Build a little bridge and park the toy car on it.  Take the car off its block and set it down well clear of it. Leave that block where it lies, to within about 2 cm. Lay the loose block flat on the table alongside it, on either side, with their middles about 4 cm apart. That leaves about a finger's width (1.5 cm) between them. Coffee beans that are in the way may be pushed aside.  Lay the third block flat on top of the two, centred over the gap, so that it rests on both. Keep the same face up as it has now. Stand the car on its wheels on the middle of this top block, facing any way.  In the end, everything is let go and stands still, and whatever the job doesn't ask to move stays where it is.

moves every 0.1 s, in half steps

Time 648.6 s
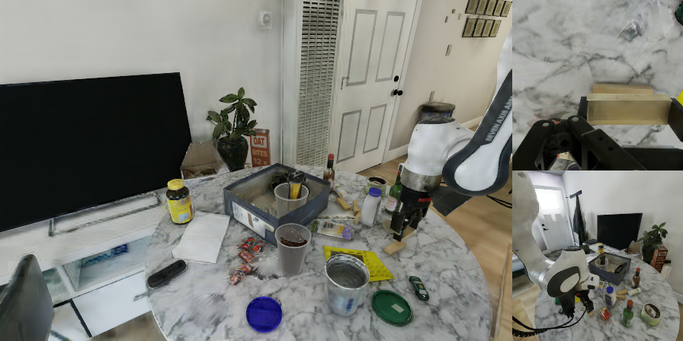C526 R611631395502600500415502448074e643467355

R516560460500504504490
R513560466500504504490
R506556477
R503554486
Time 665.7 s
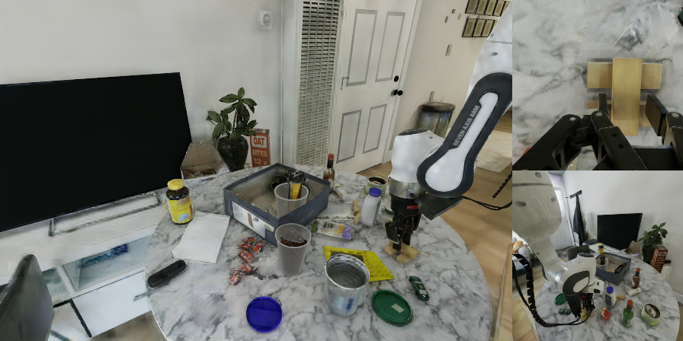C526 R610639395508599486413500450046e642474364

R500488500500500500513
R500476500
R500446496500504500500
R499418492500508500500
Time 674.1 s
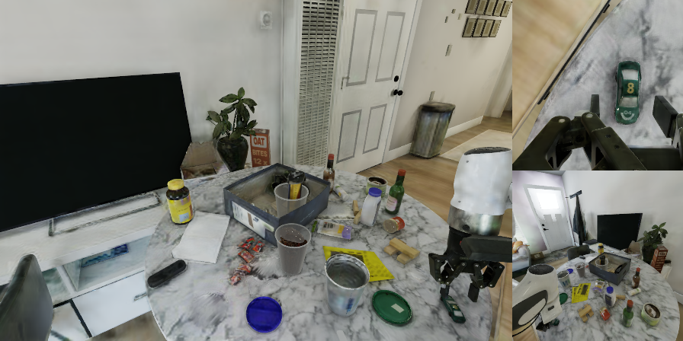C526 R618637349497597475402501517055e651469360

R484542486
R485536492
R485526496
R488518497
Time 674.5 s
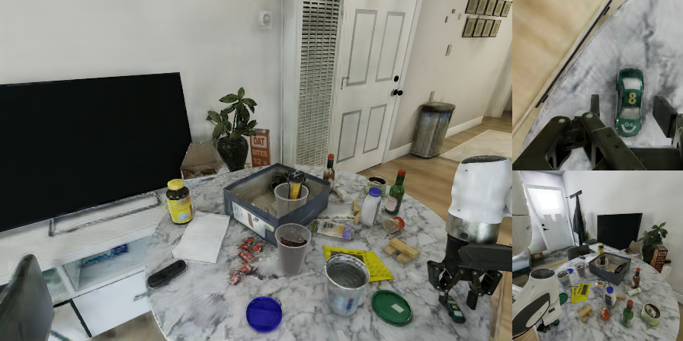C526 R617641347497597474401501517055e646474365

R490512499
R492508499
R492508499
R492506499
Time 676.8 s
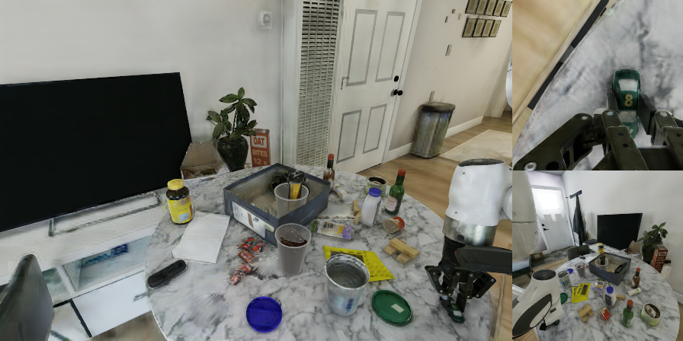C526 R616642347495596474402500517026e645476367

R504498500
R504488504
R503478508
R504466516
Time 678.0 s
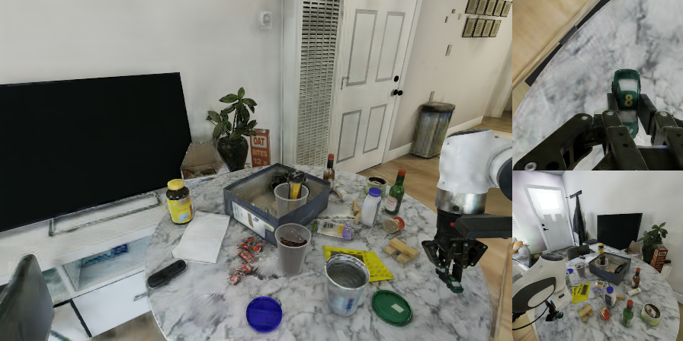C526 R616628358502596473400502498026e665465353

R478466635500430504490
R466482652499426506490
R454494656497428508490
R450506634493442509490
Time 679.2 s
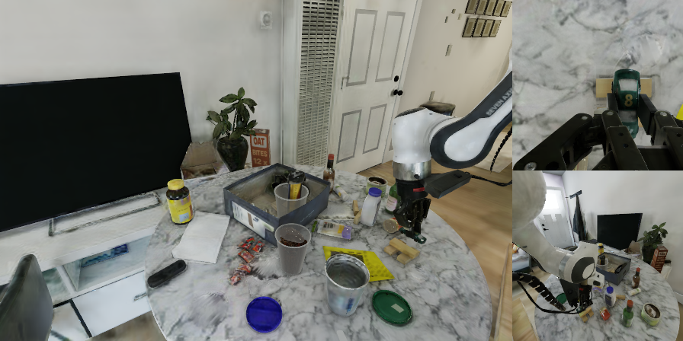C526 R614625392515597478413503452026e669473363

R479514506494496505490
R480512504496496504490
R486510501
R492506501
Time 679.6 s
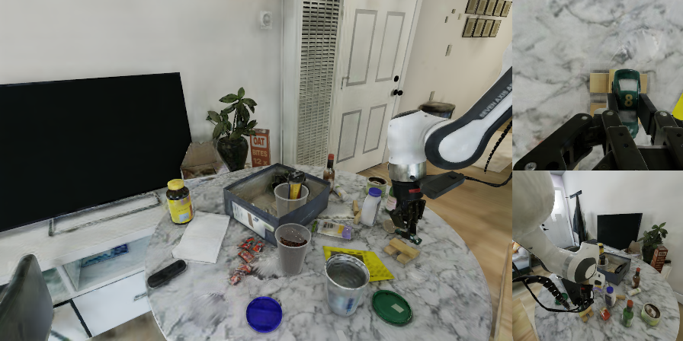C526 R611627393514596477414501450026e668475365

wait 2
R502496500
R502496498
R502496498
R502496498
R502496498
R502496498
R502496498
R502496498
R504506498
R504516498
R504528498
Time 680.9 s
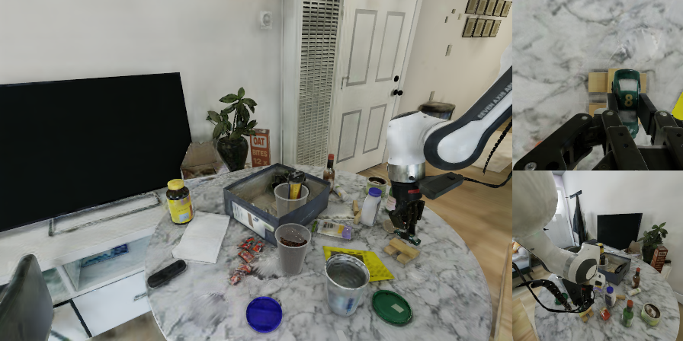C526 R611628393514596477414500450026e668476366

R502538500
R498542500
R492544503
R490540503
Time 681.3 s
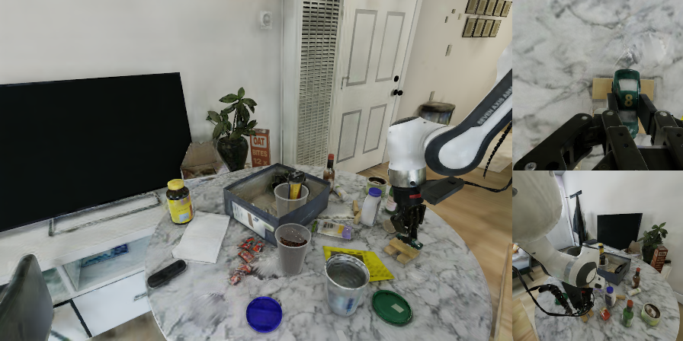C526 R613631392515596477414501448026e667477368

R488536505502504504490
R487530507502504504490
R487524507502504504490
R487520507
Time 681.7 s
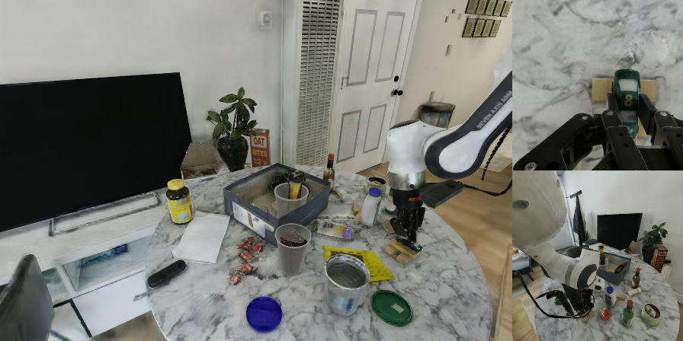C526 R613633392515596477414501449026e667478369

R488518505
R488518505
R488518505
R490516503
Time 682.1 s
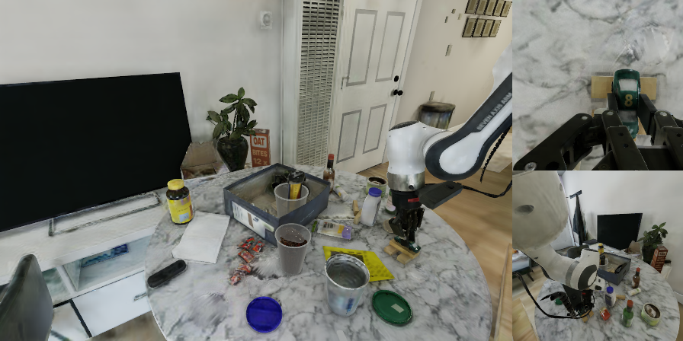C526 R612634393514596478414501449026e667479370

R492512503
R496506502
hold
hold
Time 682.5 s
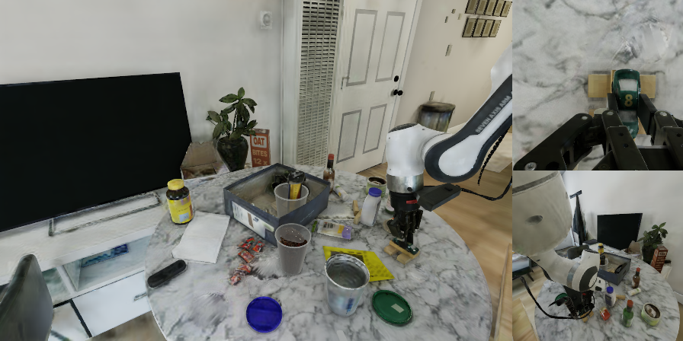C526 R611635393513596477413500450026e668481371

hold
R500498500500500500534
R500498500500500500534
R500498498500500500534
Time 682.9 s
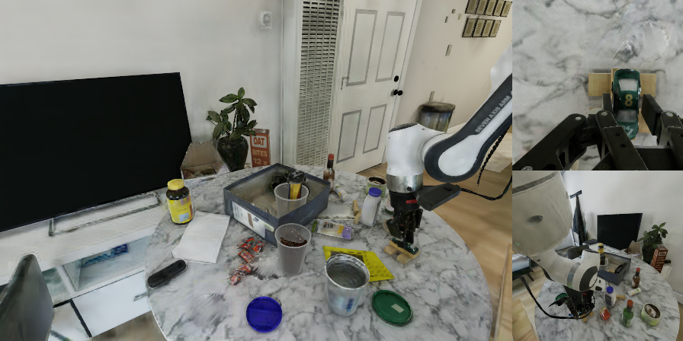C526 R611635393513597477413500450039e668481371

R500498498500500500525
R500488500500500500516
R498480502500500500508
R495454509
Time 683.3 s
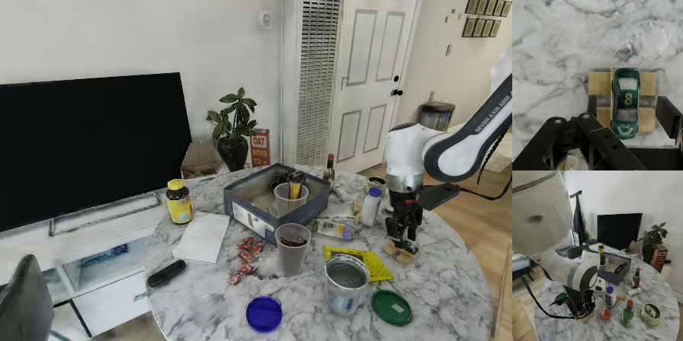C526 R611635393513597478413500450060e668480371

R493430513
R496402517
R502382520
R510384517497496494500
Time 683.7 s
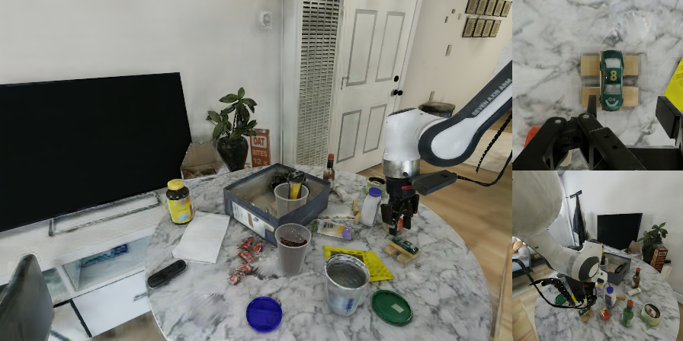C526 R606624397510597478412498452060e669476366

R513394513497496492500
R517420506497494492500e475442432
R518440500497494494500e474454444
R517460494497494494500
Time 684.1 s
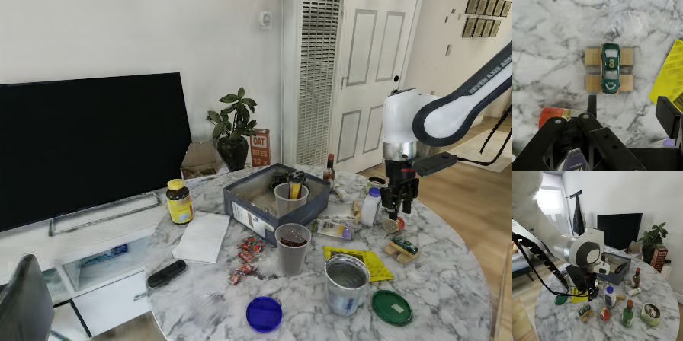C526 R606614400511597478413499452060e667470360

R519472492497496494500
R519480488495496494500
R519484486496496496500
R519484486496496496500
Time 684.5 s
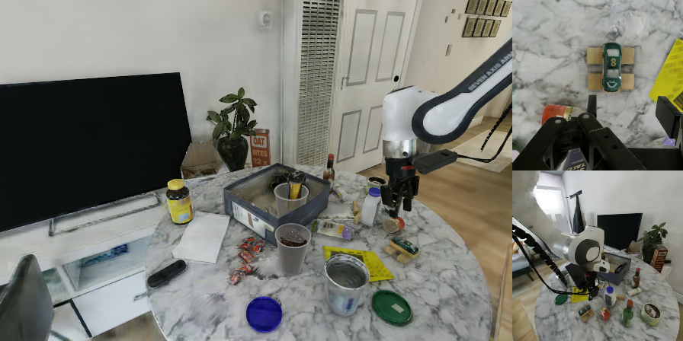C526 R606613400511597478413499451060e666468358

R517484486496496496500
R517486490
R513492493
R508496495
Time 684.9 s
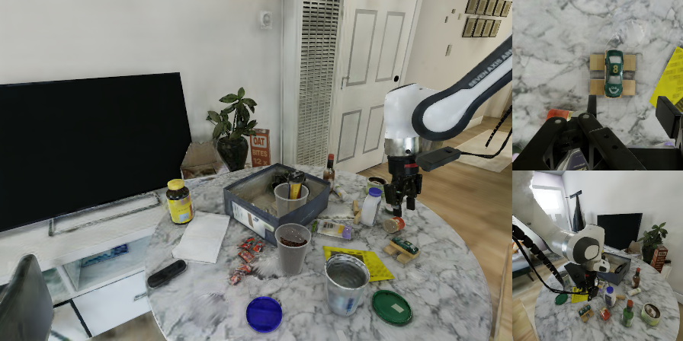C526 R608611399513596477413500450060e666467356

R504498496
hold
hold
hold
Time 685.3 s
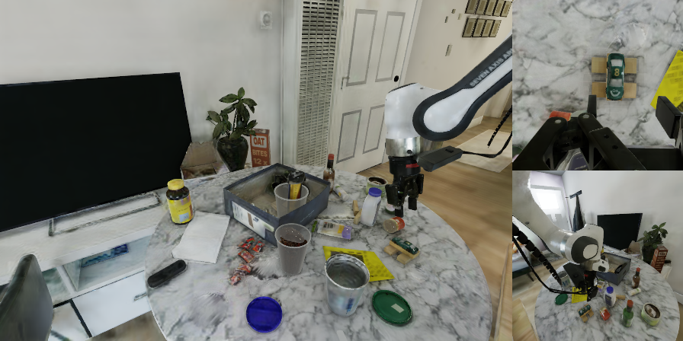C526 R608611398514596477414500450060e665466355

R496502502
R496502502
R496502502
R496502502
R496502502
R496502502
R496502502
R496502502
R496502502
R496502502
R496502502
R496502502
R496502502
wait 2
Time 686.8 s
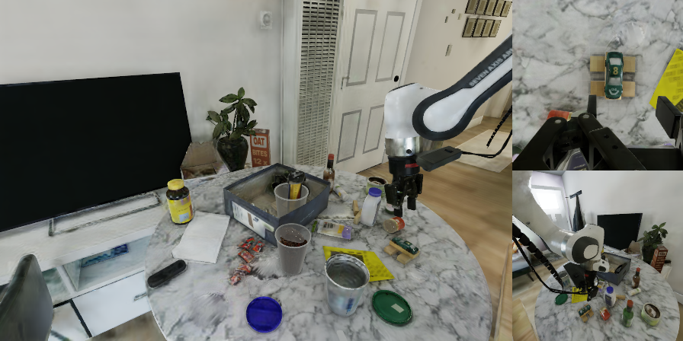C526 R608611399513596477414500450060e666467356

hold
hold
hold
hold
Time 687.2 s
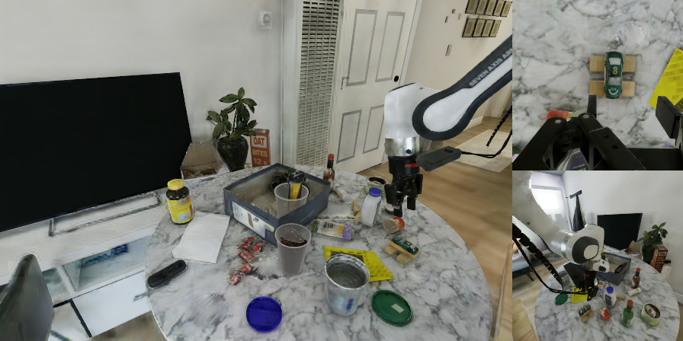C526 R608611399513596477413499450060e666467356

done
